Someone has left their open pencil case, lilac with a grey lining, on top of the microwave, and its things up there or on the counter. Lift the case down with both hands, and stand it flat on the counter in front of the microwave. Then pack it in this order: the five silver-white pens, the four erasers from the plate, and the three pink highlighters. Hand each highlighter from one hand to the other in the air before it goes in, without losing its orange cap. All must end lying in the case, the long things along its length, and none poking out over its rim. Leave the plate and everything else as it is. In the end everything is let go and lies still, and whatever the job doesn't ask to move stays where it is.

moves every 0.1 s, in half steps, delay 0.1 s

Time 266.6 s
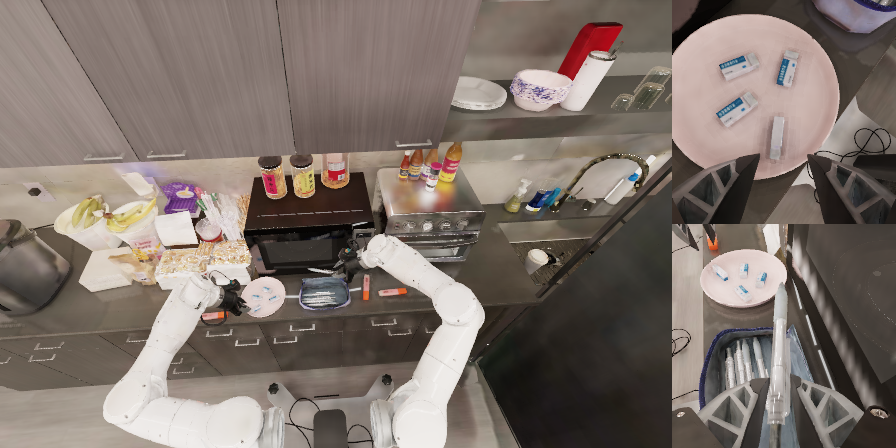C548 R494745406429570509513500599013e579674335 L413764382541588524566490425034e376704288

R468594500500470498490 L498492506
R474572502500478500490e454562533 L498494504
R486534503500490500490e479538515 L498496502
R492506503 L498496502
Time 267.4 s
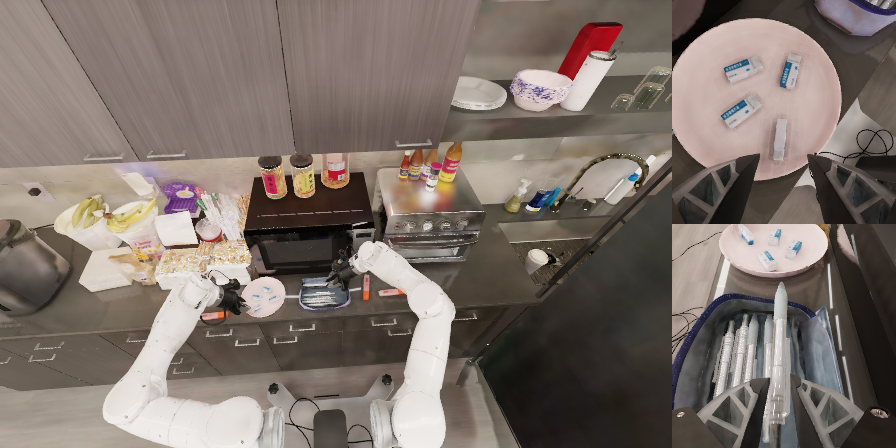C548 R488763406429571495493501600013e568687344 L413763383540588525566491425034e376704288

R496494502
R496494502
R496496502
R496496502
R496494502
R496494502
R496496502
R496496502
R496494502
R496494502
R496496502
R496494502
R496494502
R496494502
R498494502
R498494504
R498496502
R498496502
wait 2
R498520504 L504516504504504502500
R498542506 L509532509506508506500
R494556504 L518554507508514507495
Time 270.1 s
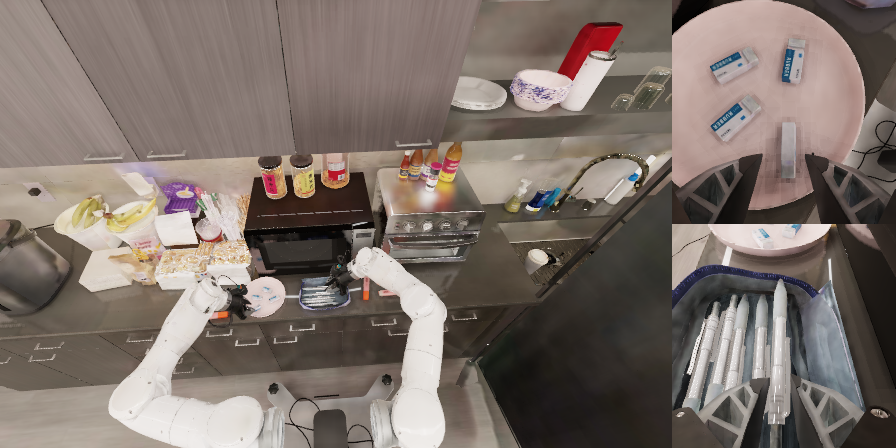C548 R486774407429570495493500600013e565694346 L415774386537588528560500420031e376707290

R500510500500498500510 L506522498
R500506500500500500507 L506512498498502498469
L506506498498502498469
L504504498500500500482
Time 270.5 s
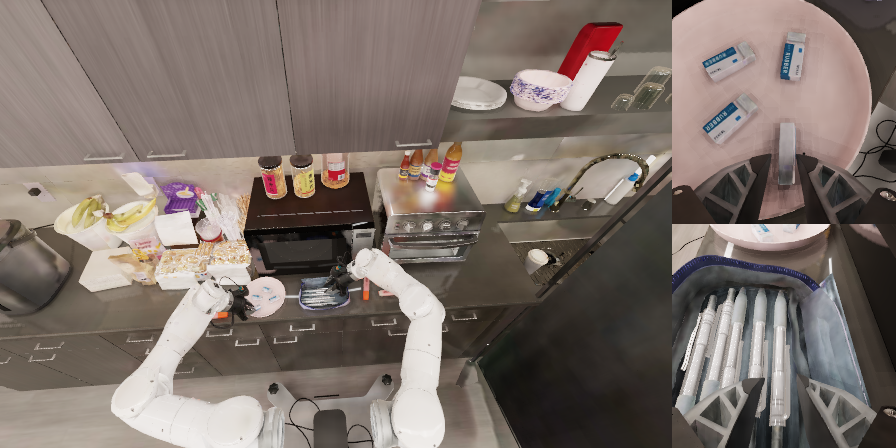C548 R486776407429570495492500600023e564696346 L415777386538588528559500420015e377708291

L502504498500500500489
L504504496498502500489
L502504496498502500489
L502504498
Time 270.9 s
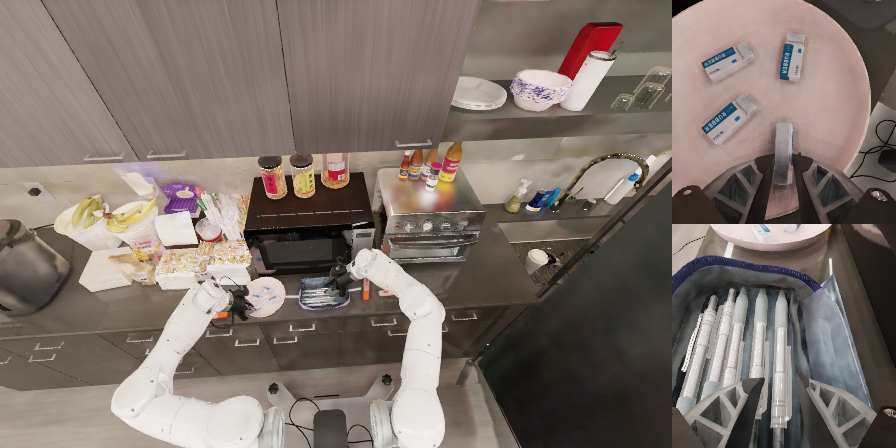C548 R486776407429570495492500600023e564696346 L415777386538588528559500419011e377708291

L504504498
L504504498
L504504498
L504504498
L504504498
L502504498
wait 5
R502468500 L506470500500502500490
R502436500500504498500 L512436501502504498490
R512424503496534498500 L557420520506514496490
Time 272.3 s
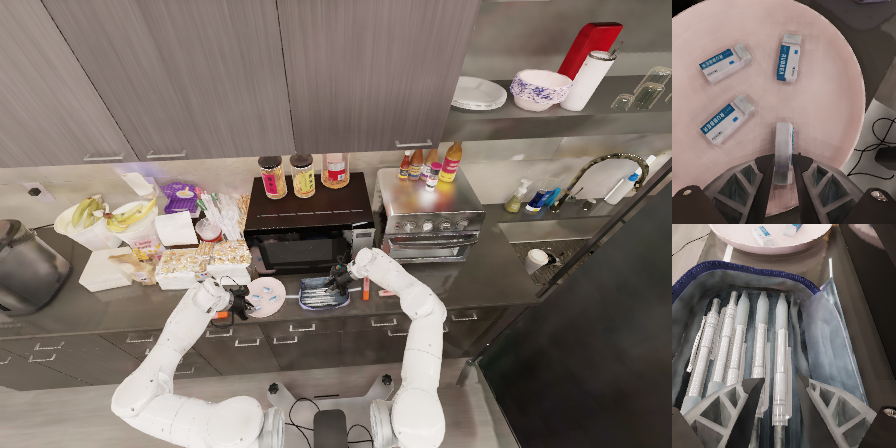C548 R486773407429571495493500600023e566693345 L417774386538588526558499419011e377708292

R522430500494562498500 L592430530506520494490
R551458489494570496507 L628456537507526492490
R563480486494570496507e602494439 L628478539508524495490
R571500487492570495508e588520444 L634492537506522494490
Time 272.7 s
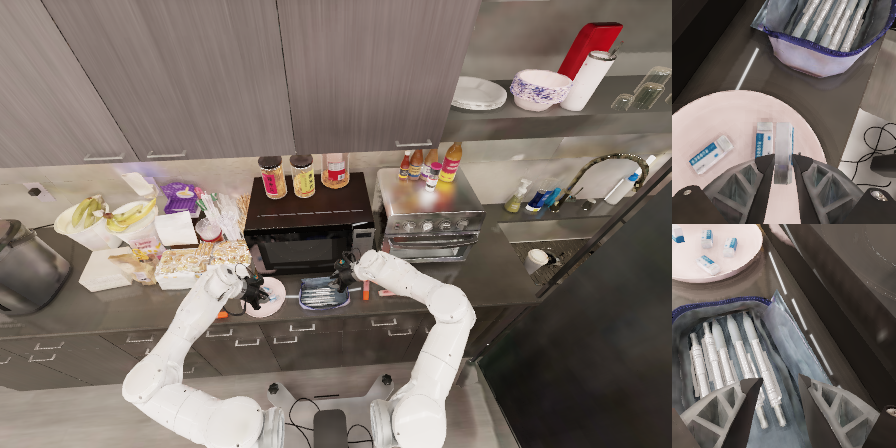C548 R494762409437574524537502593026e581683337 L436763392545586524545501411011e381708301

R567500487492570499500 L630494539506522494490
R569504487492570497506 L630496539506522494490
R569508487492570495500 L630496541506522494490
R569508489492570495506 L630498539504524494490
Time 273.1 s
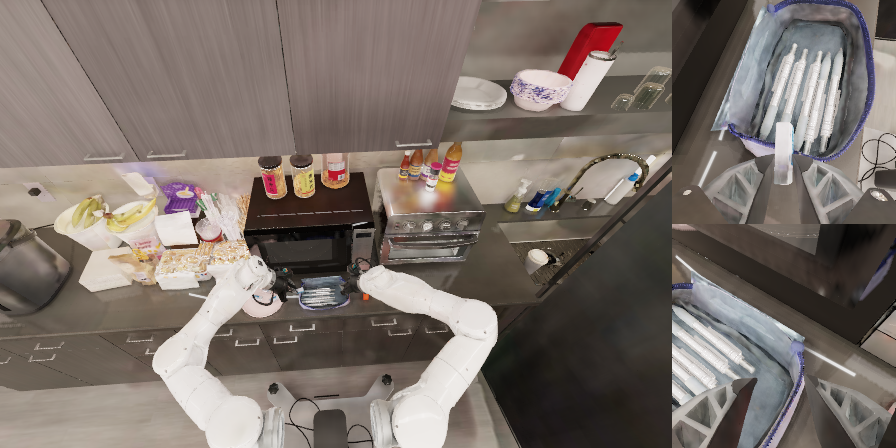C548 R508763408456577547575504566034e594686328 L461763398552583520532503405011e390712315

R567508489494570496500e508522497 L628496541505522492490e587518570
R565508490494568496506e498522506 L622498540505520492490e592518562
R559510488492566497500 L620500536505520492490
R545506493494552496506 L588498530504514496490
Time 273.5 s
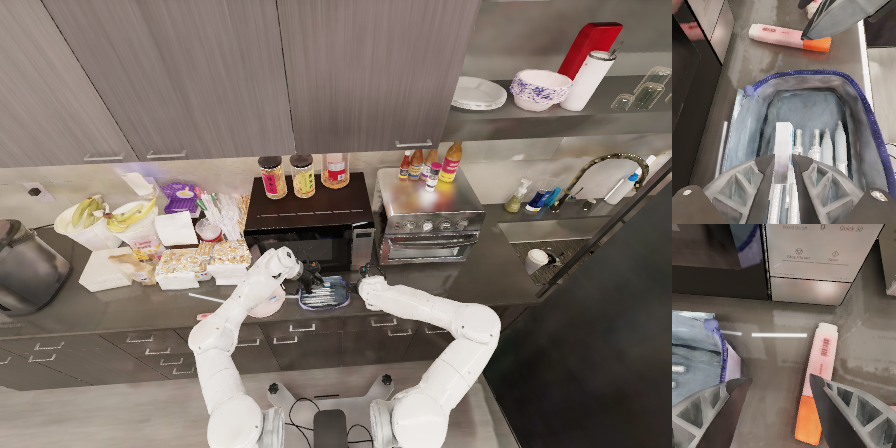C548 R526765407492580559599502511041e596689327 L491763406559580512513505401011e409715331

R532504494496538496500 L560498524504510498490
R514502499498518498500 L525498516
L508498505
R494500500 L496498504
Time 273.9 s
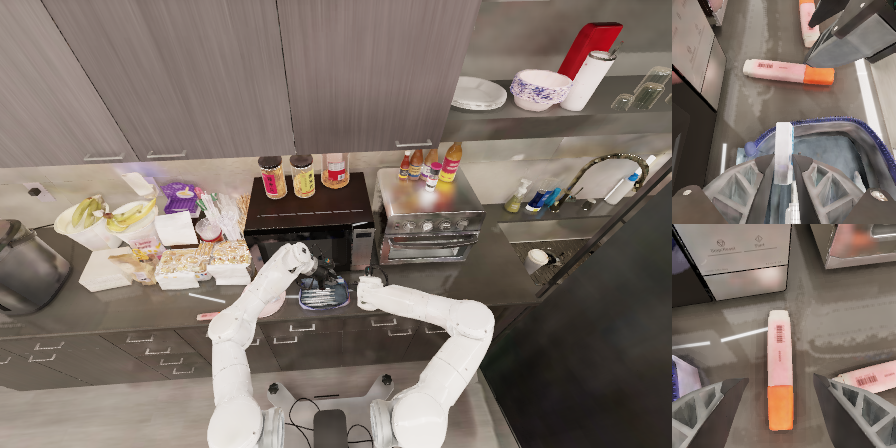C548 R532766406507582557599500488046e593689330 L503763409561579510506507400011e420714337

R496500500 L496498502
R496500500 L496498502
R496500500 L498496502
R496500500 L498496502
R496500500
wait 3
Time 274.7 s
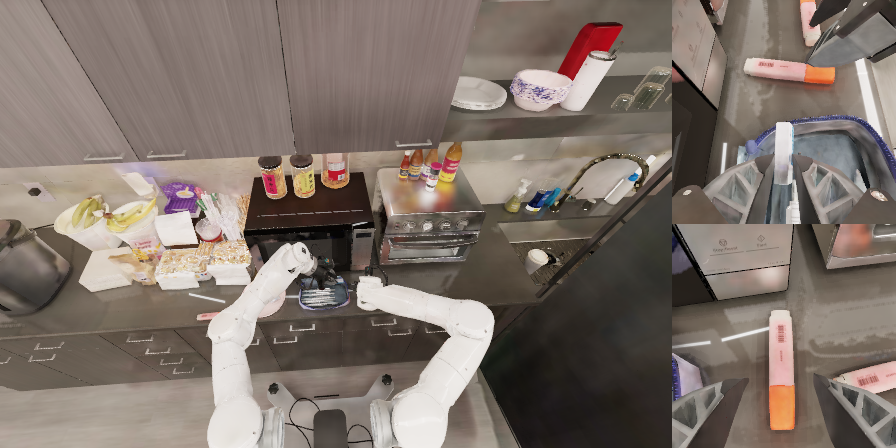C548 R532766406507582557599500488046e593689330 L502763410561579510507507400011e420714336

hold
hold
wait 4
L500522502
L498544502500498500490
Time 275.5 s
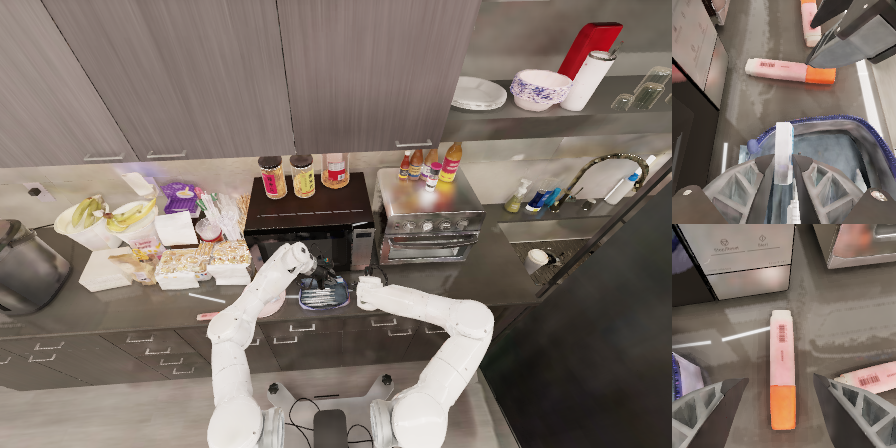C548 R532766406507582557599500488046e593689330 L502763410561579510507508401011e420715336

L500560500
L504560500
L506544502
L506532500
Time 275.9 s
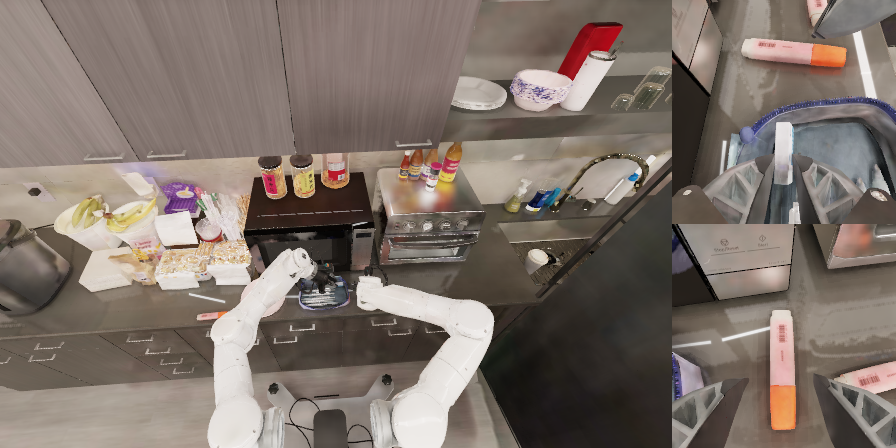C548 R532766406507582557599500488046e593689330 L502772411561579511508508401011e421718336

L504516500498500500514
L502512498498500500510
L502472498498498500508
L502438498
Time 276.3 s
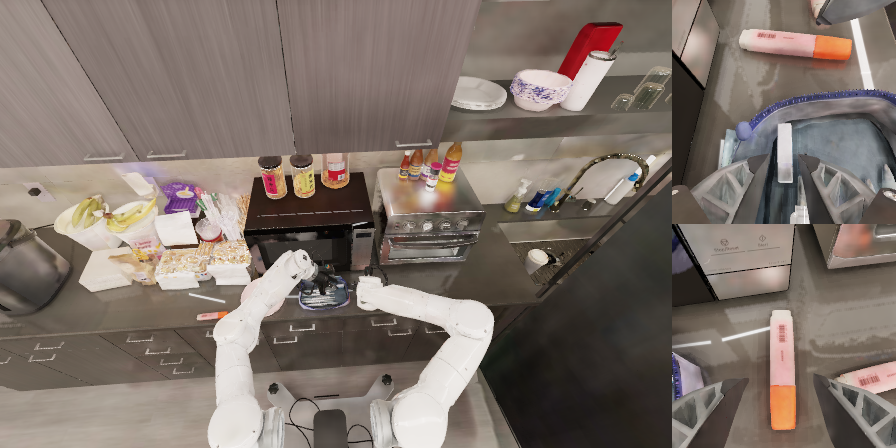C548 R532766406507582557599500488046e593689330 L502775411561579510509506401020e422719336

L458422493498492502500
L415436484494484506500
L381470478491480507506
L380492472492482505506
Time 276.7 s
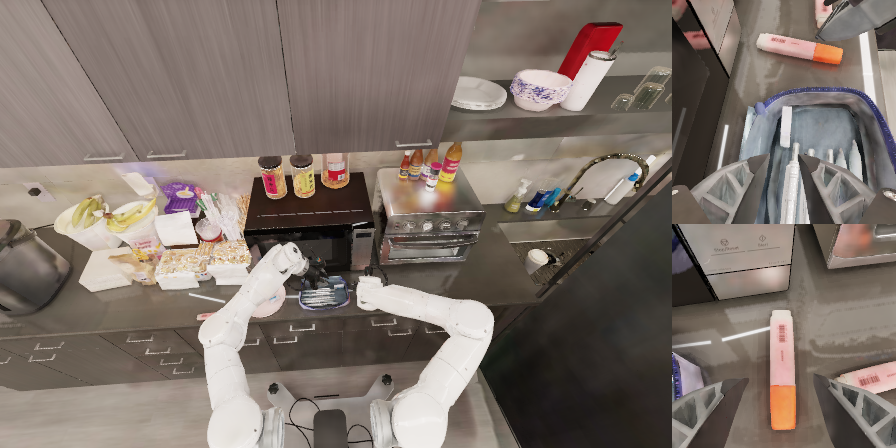C548 R532766406507582557599500488046e593689330 L490762409557581513517503402021e412714333

L368510469490482505506
L370508469490482505500
L370506471490480505505
L370508471490480505500
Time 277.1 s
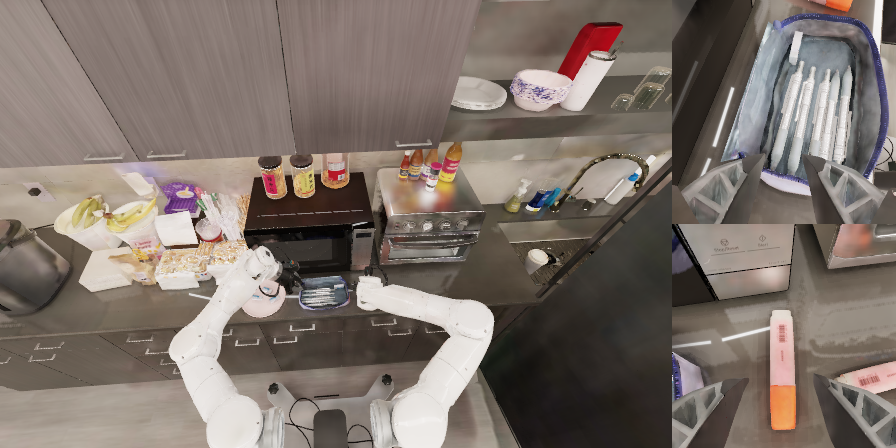C548 R532766406507582557599500488046e593689330 L463762403552584515531498405027e397712322

L374508473490480505505
L378508474490482505500
L399510477492486505505
L417508484494488504500
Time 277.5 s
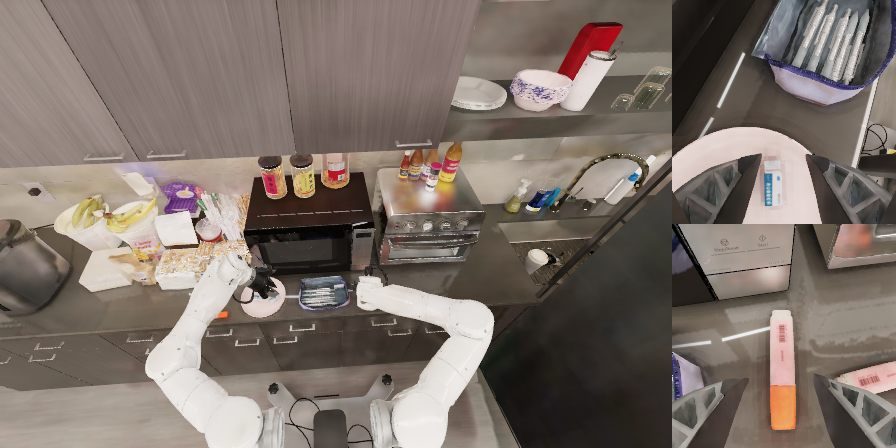C548 R532766406507582557599500488046e593689330 L438763398547587516543493410032e387709312

L459506491496494502500
L484504497
L502504498
L502504498
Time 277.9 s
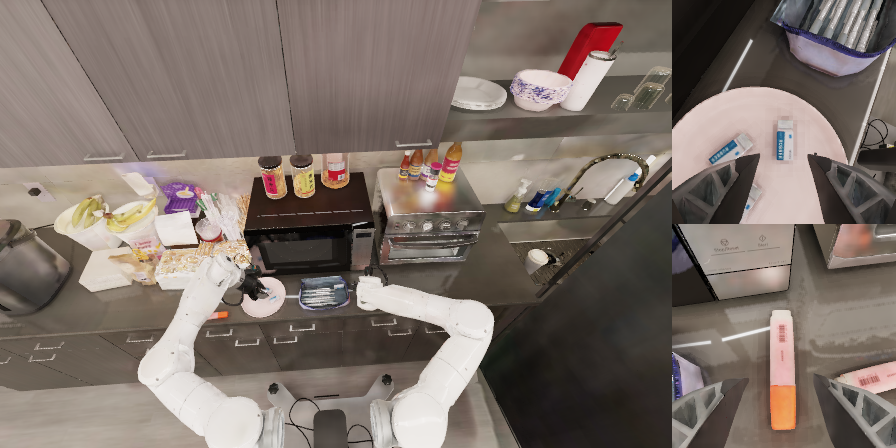C548 R532766406507582557599500488046e593689330 L430764397545588516547491412034e385708309

L502504498
L502504498
L502504498
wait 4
L506516500
L514532503
L520552503
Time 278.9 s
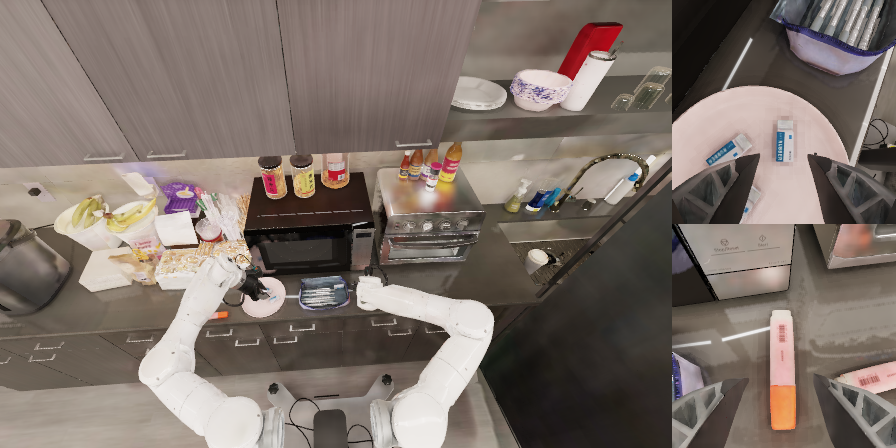C548 R532766406507582557599500488046e593689330 L430766397545588516547491412034e385709309

L522560503
L514548503
L508532503
L502520504
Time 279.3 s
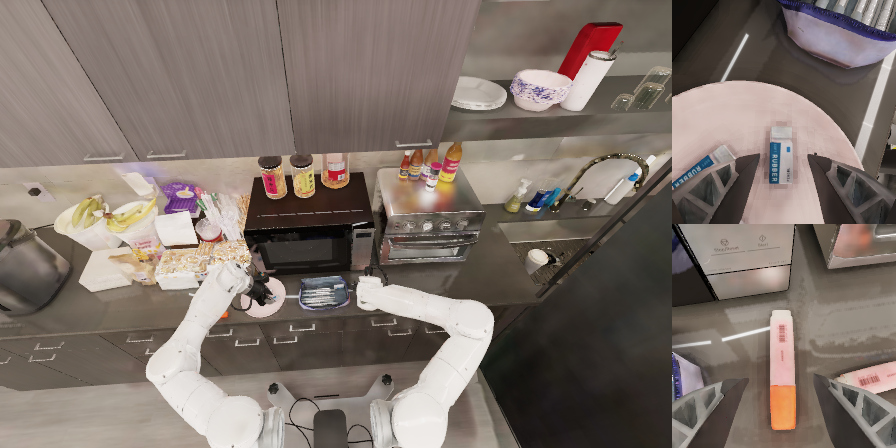C548 R532766406507582557599500488046e593689330 L434776397545588515547491412034e387713311

L502514502
L500504504500498500465
L500500502500498500465
L498498502500500500478
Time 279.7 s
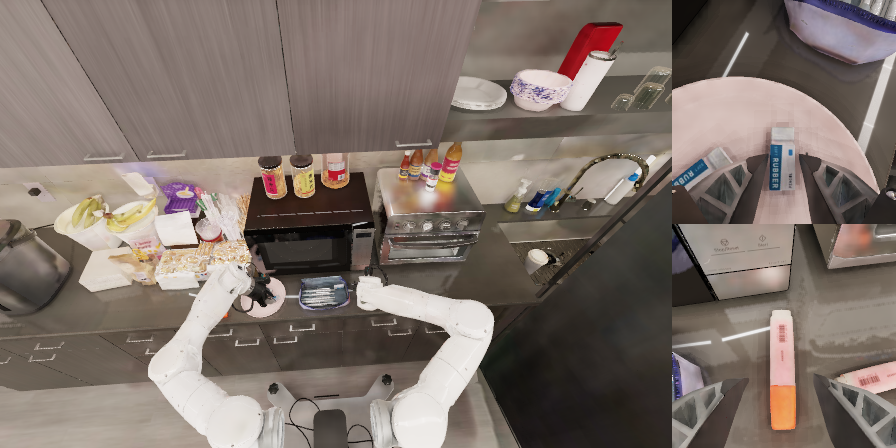C548 R532766406507582557599500488046e593689330 L435779397545588515547491412019e388714311

L498498502502500498484
L498498502502500500484
L498500502500500500484
L498498502
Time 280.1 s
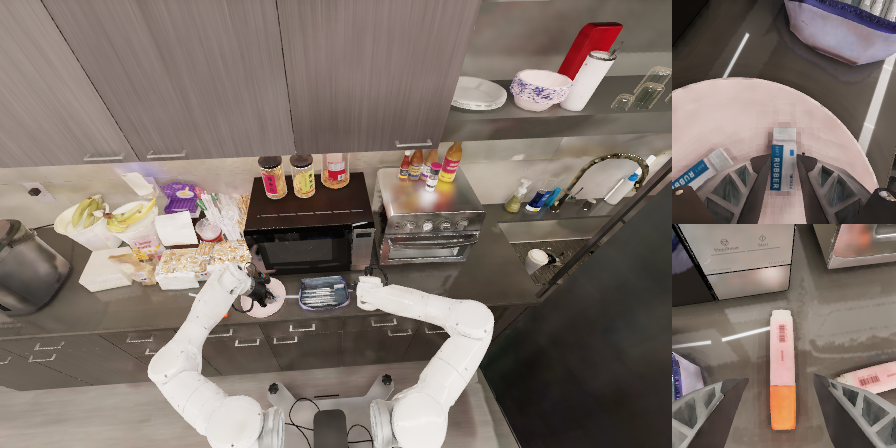C548 R532766406507582557599500488046e593689330 L435779397545588515547491412017e387714311

hold
hold
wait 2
L500470500
L504440500502502502490
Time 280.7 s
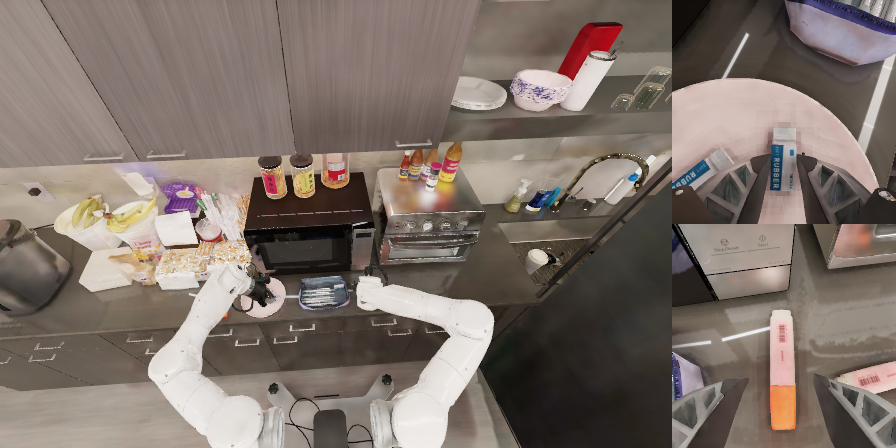C548 R532766406507582557599500488046e593689330 L435779398545588515547491412017e388714311

L542420503504512504490
L578420501504518506490
L614450498504522506490
L624480498502522506490
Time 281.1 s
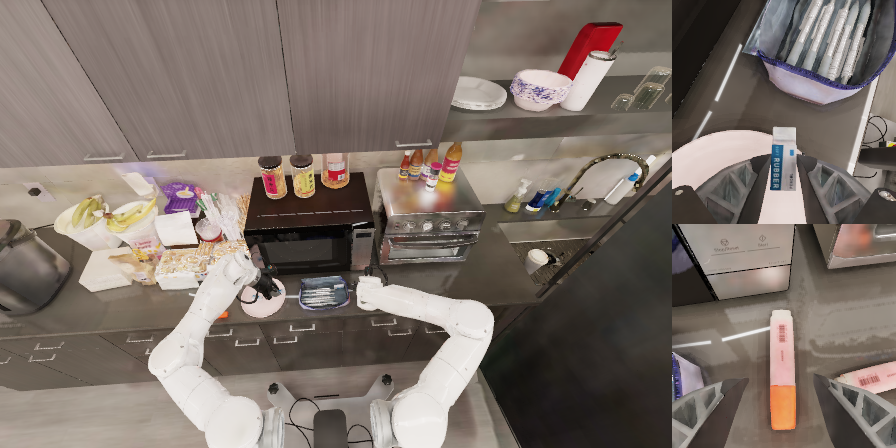C548 R532766406507582557599500488046e593689330 L445764398543589513540494409017e390709316

L631498495502522506490
L630496499504520506490
L628500499503520508490e566484557
L628500499502520506490e576480557
